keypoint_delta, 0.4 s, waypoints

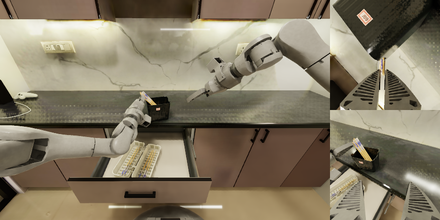R 174 289 629, -34 72 61, 88 0 48, 119. L -147 352 760, 4 -3 100, -66 75 5, 12. Base. Camera 503, 0 50 87, 100 0 0

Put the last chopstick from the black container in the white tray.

R500500500500500500500500500 L503496511506491499490509500 B500500500
